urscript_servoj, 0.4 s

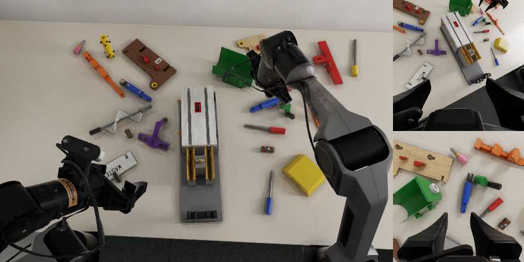R joints 23 119 -102 -7 68 80, 430 -147 116, 17 -8 -98, -82 -57 -9, 36. L joints -47 40 -46 1 66 -26, 130 171 253, 42 -39 -82, -36 -90 25, 95. Camera -3 12 840, 38 3 -93, 5 -100 -1
servoj([0.3939, 2.0811, -1.7730, -0.1208, 1.1793, 1.3950]) # right
rq_move(158) # right
servoj([-0.8212, 0.6941, -0.7996, 0.0121, 1.1440, -0.4616]) # left
rq_move(0) # left

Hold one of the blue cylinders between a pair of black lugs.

servoj([0.3405, 2.1696, -1.8069, -0.1431, 1.1901, 1.4749]) # right
rq_move(159) # right
